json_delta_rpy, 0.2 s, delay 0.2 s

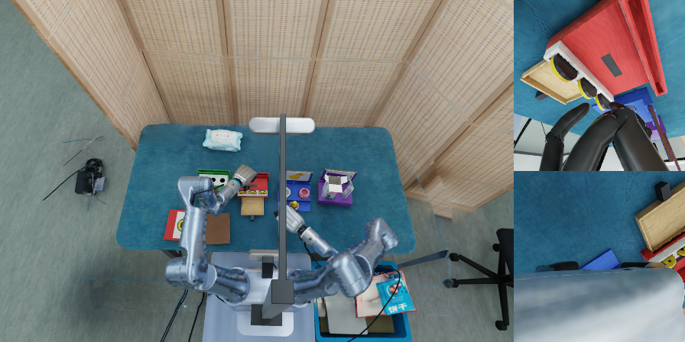R 306 -83 103, 33 16 -93, 46 83 31, 46, tips -10 93 121, -25 129 143, -25 80 84, -39 82 69, -57 80 62. L 464 75 94, -18 -46 -87, 87 -49 7, 23, tips 25 94 112, 55 113 139, 46 80 85, 53 84 62, 67 80 48. Camera -134 30 1366, 47 1 -88, 3 -100 0

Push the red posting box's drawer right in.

{"right": {"position": {"x": -0.4, "y": 21.4, "z": -8.6}, "rotation": {"roll": -3.2, "pitch": -1.7, "yaw": 4.0}}, "left": {"position": {"x": 3.3, "y": -1.9, "z": -1.5}, "rotation": {"roll": 2.2, "pitch": -0.7, "yaw": -4.9}}}
